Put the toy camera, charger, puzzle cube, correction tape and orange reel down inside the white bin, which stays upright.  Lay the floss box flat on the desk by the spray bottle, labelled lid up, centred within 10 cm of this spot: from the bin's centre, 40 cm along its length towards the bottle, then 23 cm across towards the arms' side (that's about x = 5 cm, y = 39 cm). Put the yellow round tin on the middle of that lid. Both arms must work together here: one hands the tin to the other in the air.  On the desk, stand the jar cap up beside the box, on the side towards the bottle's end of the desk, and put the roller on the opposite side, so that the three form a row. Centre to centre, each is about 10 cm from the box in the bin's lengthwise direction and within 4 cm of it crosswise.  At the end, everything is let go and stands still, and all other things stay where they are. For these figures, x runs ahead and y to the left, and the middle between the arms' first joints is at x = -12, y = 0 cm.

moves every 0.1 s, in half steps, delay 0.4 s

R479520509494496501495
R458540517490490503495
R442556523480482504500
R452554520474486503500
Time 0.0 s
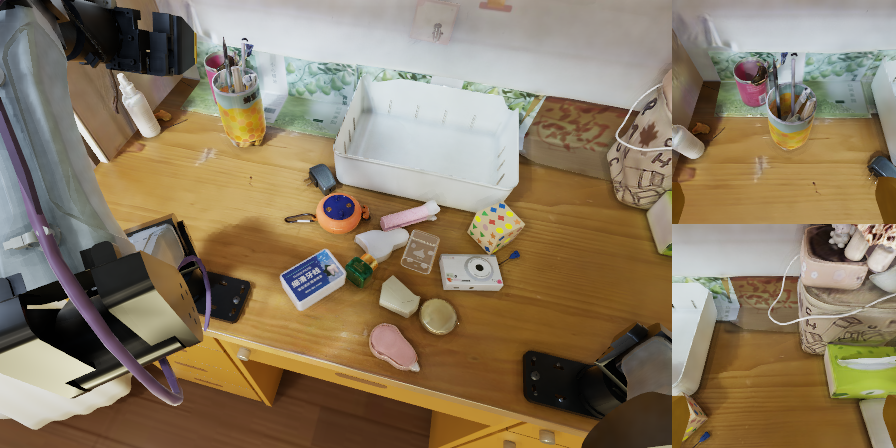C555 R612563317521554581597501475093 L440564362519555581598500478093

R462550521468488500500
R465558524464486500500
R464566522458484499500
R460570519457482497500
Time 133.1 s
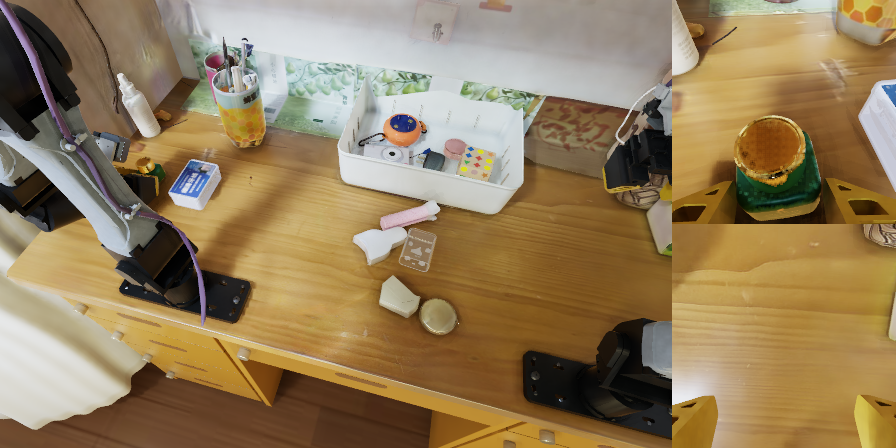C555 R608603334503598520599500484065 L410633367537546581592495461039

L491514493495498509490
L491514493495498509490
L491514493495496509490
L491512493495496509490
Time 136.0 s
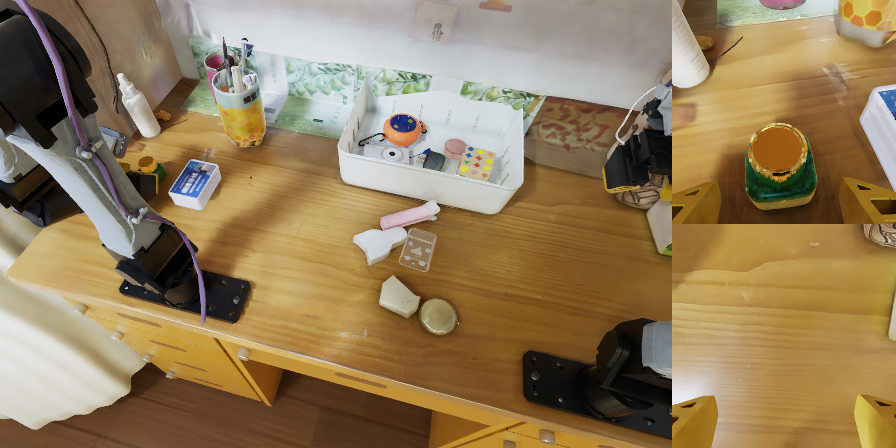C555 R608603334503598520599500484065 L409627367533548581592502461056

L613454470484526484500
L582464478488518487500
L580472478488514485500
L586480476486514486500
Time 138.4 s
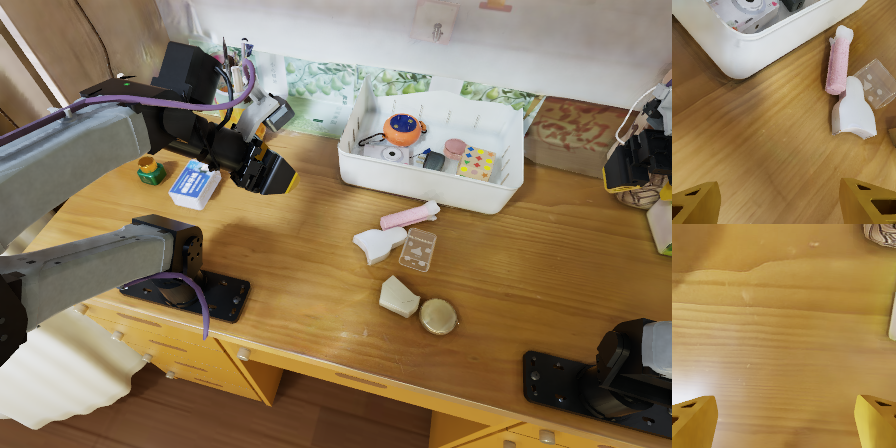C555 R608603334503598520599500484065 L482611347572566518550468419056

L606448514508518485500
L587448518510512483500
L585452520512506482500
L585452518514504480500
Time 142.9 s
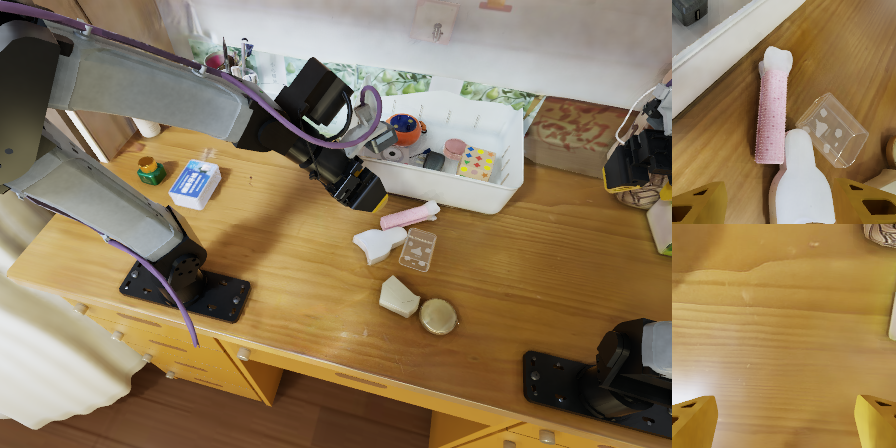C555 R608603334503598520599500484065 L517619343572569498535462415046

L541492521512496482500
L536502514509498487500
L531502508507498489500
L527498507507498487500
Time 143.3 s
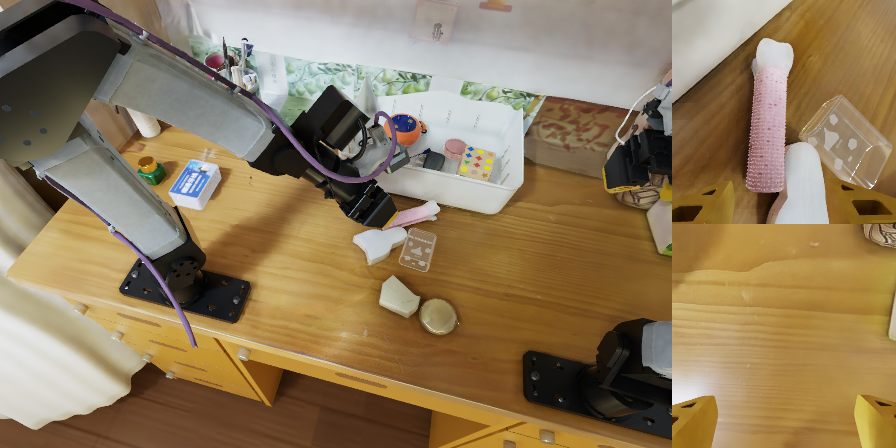C555 R608603334503598520599500484065 L522626342572570501535465413042

L527494505507500487500
L525496505507500489500
L525496505507500489500
L525496505505500489500
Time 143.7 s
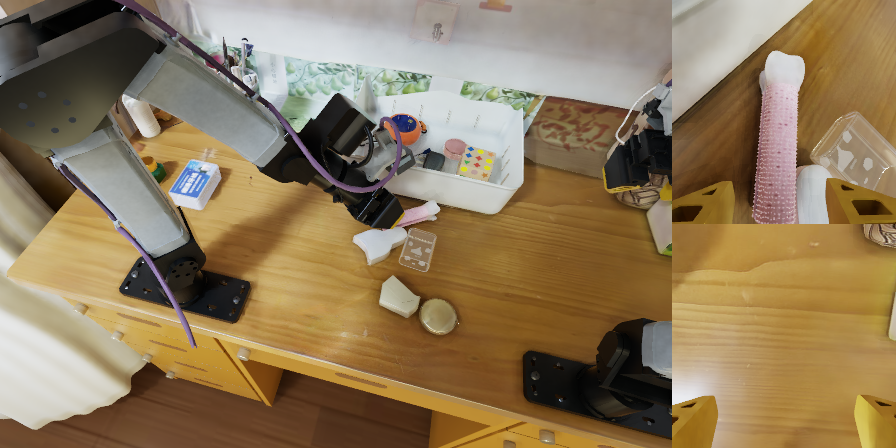C555 R608603334503598520599500484065 L525629343573569504536466413042

L521494506505500489500
L519488506505500489500
L517484504505500489500
L516482502505502489500
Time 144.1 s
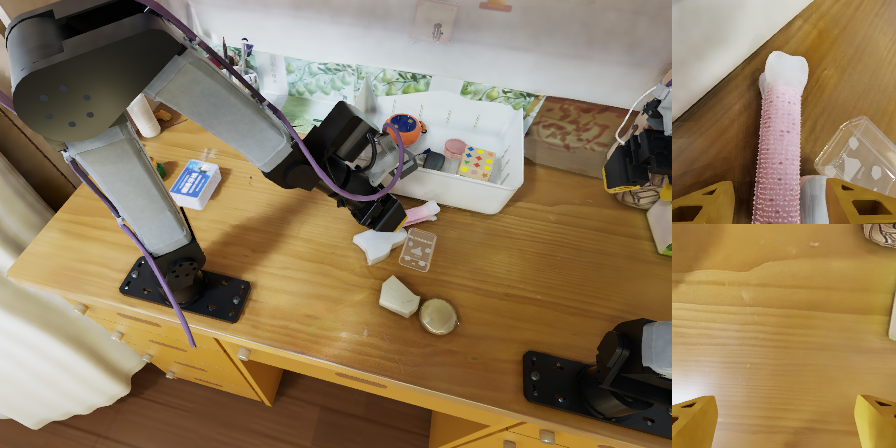C555 R608603334503598520599500484065 L526632343573568505536467413042

L514484502505502491500
L512486501503502492500
L512486501503502492500
L512486501503502492500
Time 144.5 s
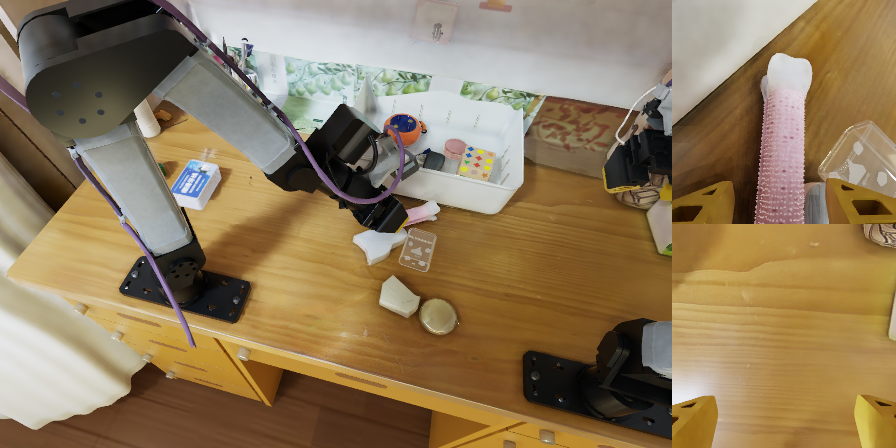C555 R608603334503598520599500484065 L527632344574567505536467413042

L512486501503502492500
L512486501503502492500
L512488501503502494500
L510490499
L506494499
L504496500
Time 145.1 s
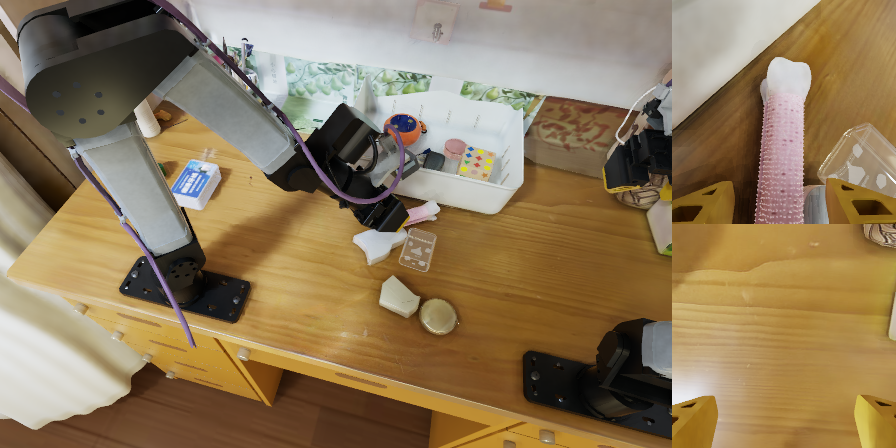C555 R608603334503598520599500484065 L527632344574567505536467413042

L504496500
L504496500
L504496500
L504496500
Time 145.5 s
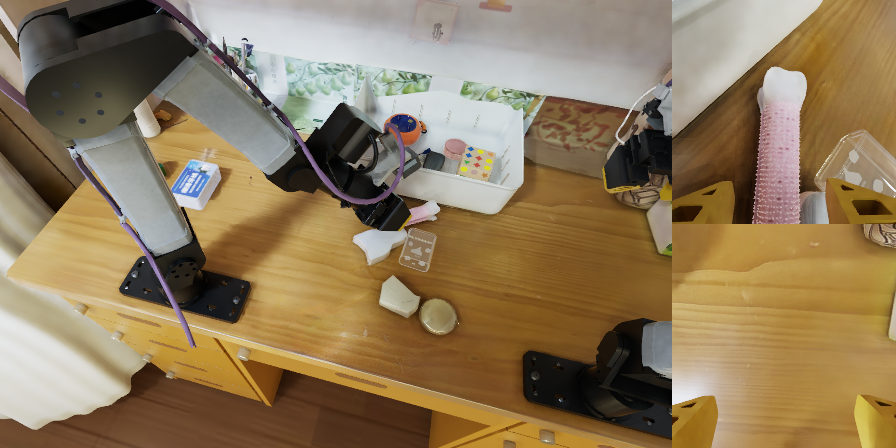C555 R608603334503598520599500484065 L528631344576565506535467412042

L504496500
L504496500
L504496500
L504496500
L504496500
L504496500
L504496500
L504496500
L506502501502500498492
L510508503502500496492
L515514504
L515516504502498496500
L515512504
L511504507501496494500
L509504507502496496500
L509508507502496496500
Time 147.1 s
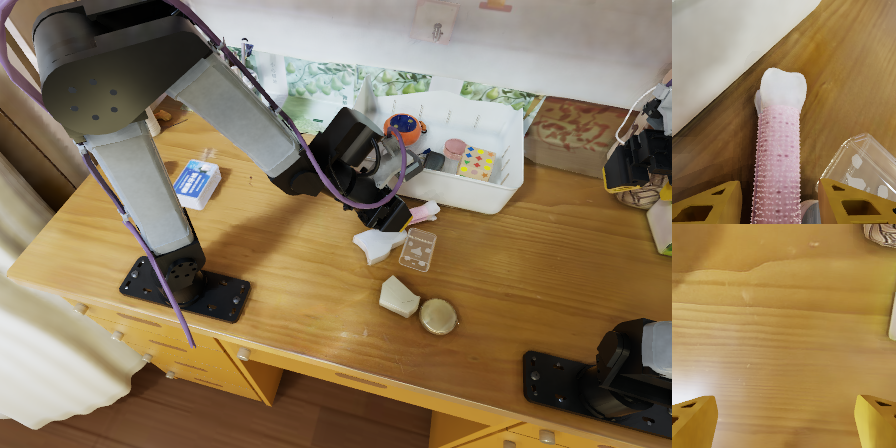C555 R608603334503598520599500484065 L530633344576565505534467412034

L507510507
L505510507
L505506507
L503504506
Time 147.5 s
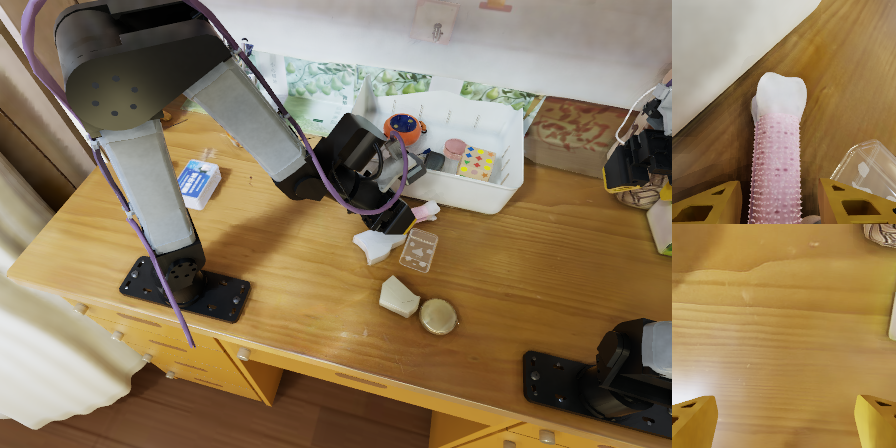C555 R608603334503598520599500484065 L531634344577563505533467412034

L500504504
L498504504
L498504504
L499504506
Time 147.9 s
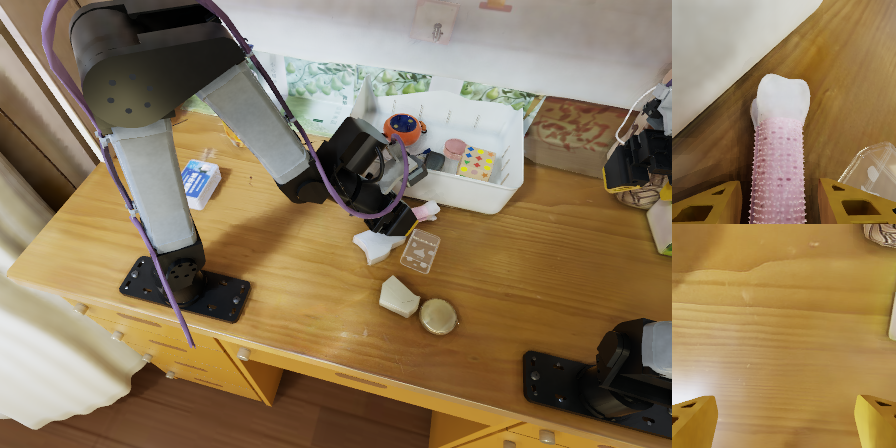C555 R608603334503598520599500484065 L533636344578562505533467412034

L499504506
L498504504
L496504504
L496504504
L496504504
L496504504
L496504504
L496504504
L498504504
L498504502
L498504502
hold
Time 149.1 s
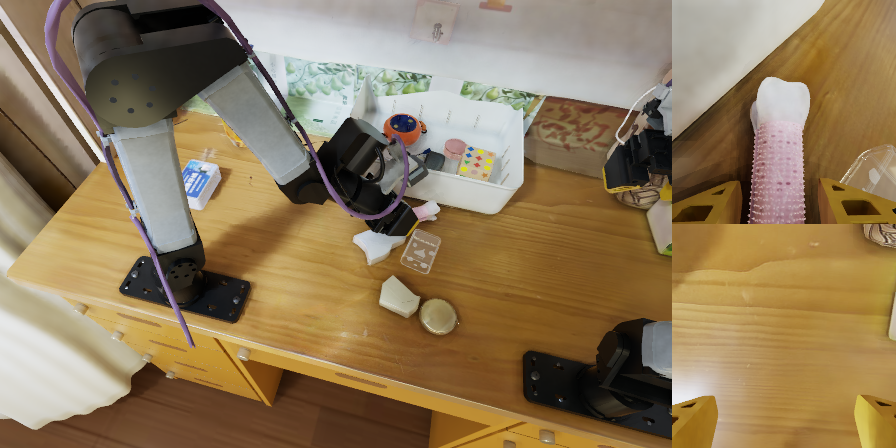C555 R608603334503598520599500484065 L533636344578562506533466412034

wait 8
L498502500500498500466
L498502500500498500466
L498502498500500500473
L498502498500500502473
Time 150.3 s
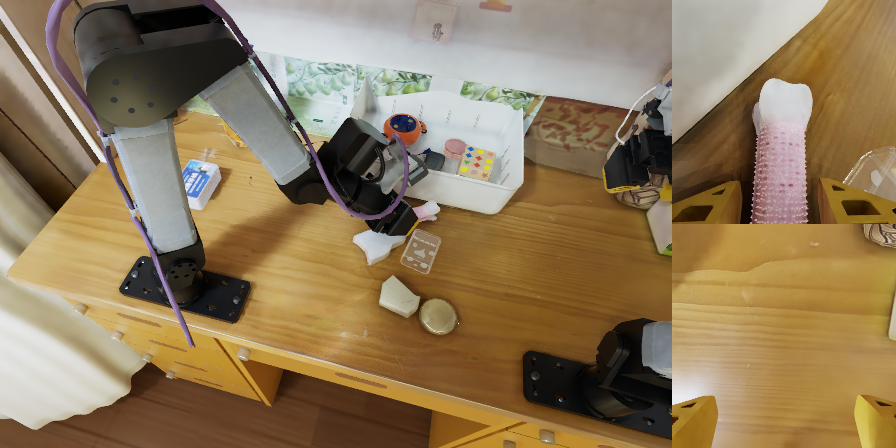C555 R608603334503598520599500484065 L533636345578562507534467412034

L498502498500500502473
L498502498
L498502498
L498502498
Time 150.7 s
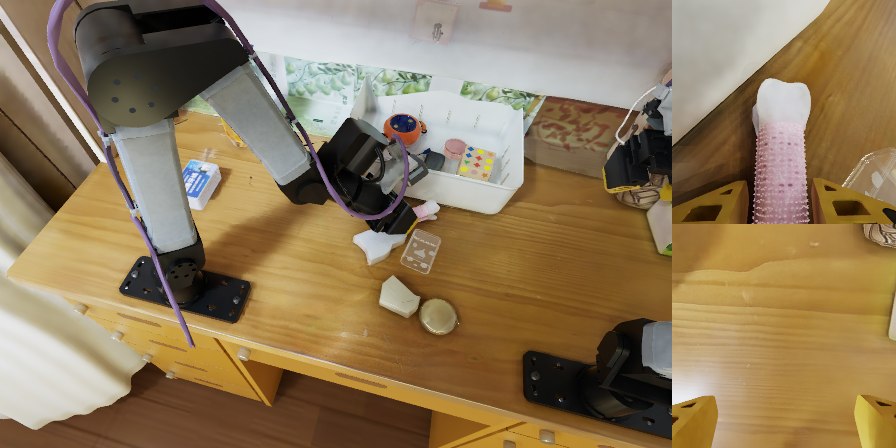C555 R608603334503598520599500484065 L533636345578562507534467412027

L496502498
L498502498
L498502498
L498502498
L498502498
L498502498
L496502498
L496502498
hold
L496502498
L496502498
L496502498
L496502498
L498502498
L496502498
hold
L496502498
L498502498
L498502498
L496502498
L498502498
hold
L490472497
L484444498
L463402496
L453368497
L442360501503488494490
L434370504502476496490
L430402506500462500490
L429424514498450502490
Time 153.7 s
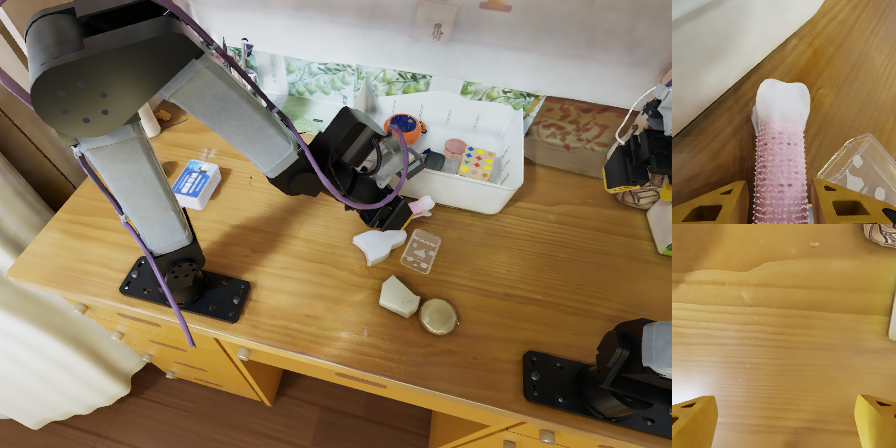C555 R608603334503598520599500484065 L529628343576564508536467413027

L428440521498444502490
L426446523500442500490
L421448530502440498490
L417452532504438496490
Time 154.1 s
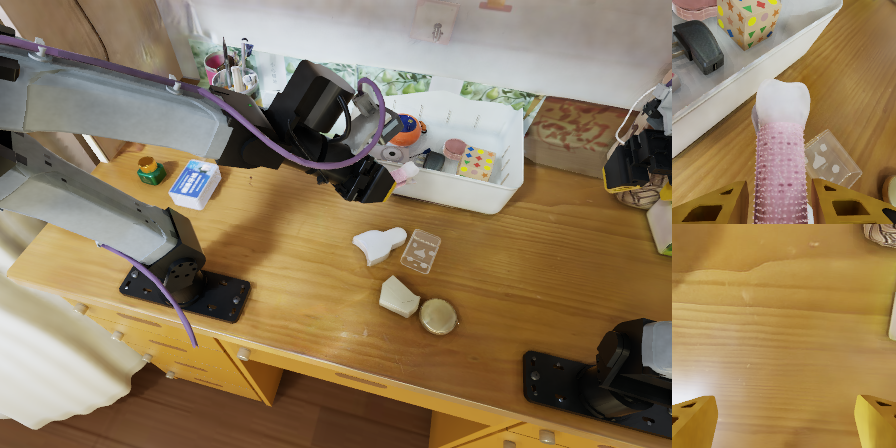C555 R608603334503598520599500484065 L518610343576562518545469417027

L415460532505438495490
L413468532505438495490
L411474533505436495490
L407480533504436496490
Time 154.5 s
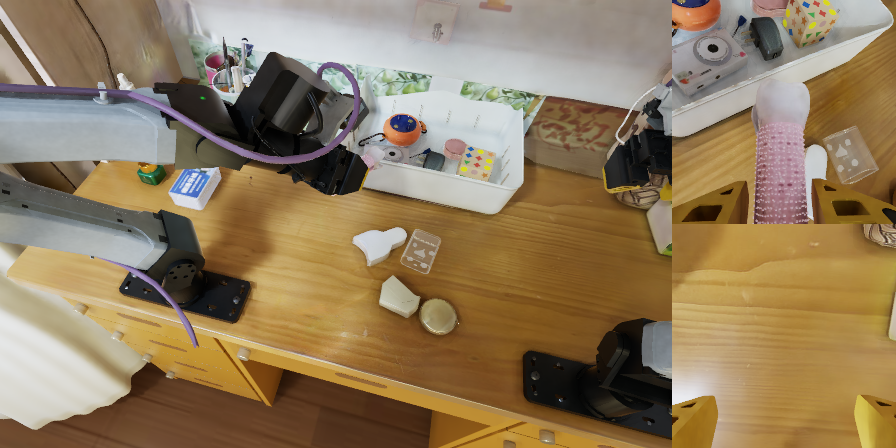C555 R608603334503598520599500484065 L505605345566565537567471432027

L407482533504436496490
L405482531504436496490
L405484529506436497490
L405484529505436495490
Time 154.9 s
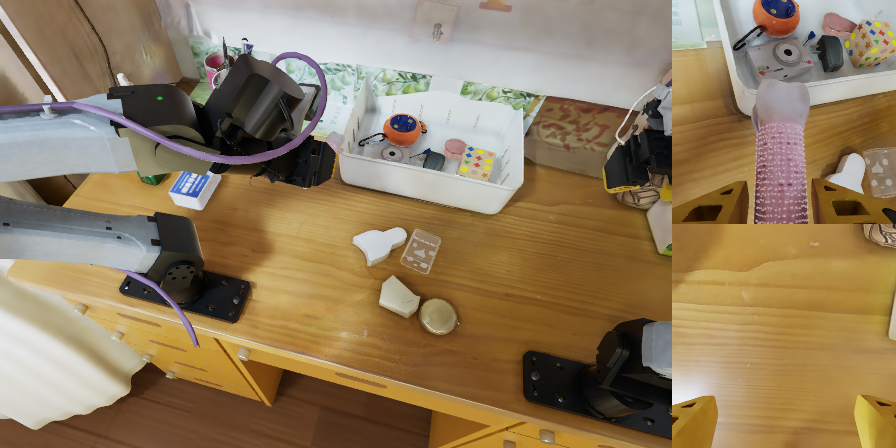C555 R608603334503598520599500484065 L492603348552565556584473453027

L407494529507436495490
L409502527507436493490
L416524526507436495490
L422546521506436497490
